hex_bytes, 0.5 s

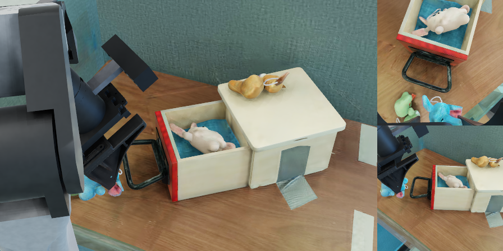R -126 567 505, 41 89 19, 53 -6 -85, 56. Camera 652, 0 69 72, 100 0 0

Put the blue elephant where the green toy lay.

76182A95C7FE7FE7E4495
